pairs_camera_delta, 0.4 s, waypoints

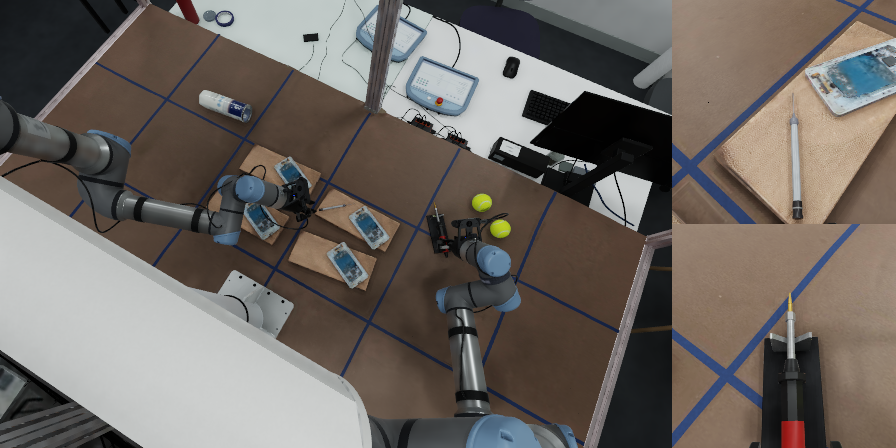R 400 57 1193, -5 -14 99, 99 -11 4, 49. L -88 -62 1237, 55 14 82, 18 94 -28, 32. Camera 1247, 0 -28 -96

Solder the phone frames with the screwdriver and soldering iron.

R: position x=-6 y=-19 z=+54 rotation rx=+11.8 ry=-1.6 rz=-0.1 grip=+1 | L: position x=+75 y=-5 z=+37 rotation rx=+1.2 ry=+5.1 rz=-1.8 grip=-1
